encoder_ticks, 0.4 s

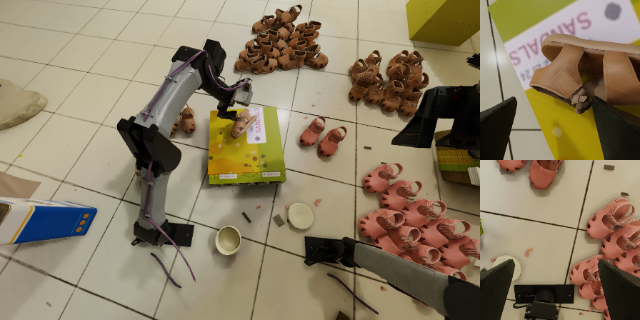R joints -11 85 112 -87 -4 -10, 277 -354 310, 50 -1 -87, 1 -100 2, 87. L joints -18 142 144 -77 41 89, 476 66 131, -1 -69 -72, -92 28 -26, 79. Camera 93 8 612, 34 7 -94, 9 -100 -4
1928,3018,3317,1059,1998,1931,87,1844,3659,3686,1171,2520,3062,79

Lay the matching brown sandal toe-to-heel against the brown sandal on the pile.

1928,3018,3317,1059,1998,1931,87,1867,3574,3704,1022,2333,2949,85
